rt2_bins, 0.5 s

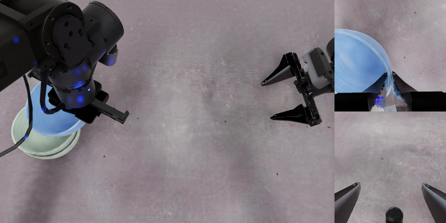R 428 -215 59, -9 78 -61, 99 10 -2, 89. L 318 171 152, 9 13 -99, -39 -91 -16, 6. Camera 79 4 604, 49 3 -87, 5 -100 0

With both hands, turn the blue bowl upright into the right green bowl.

0 128 128 128 128 128 128 1 123 147 124 141 135 136 255
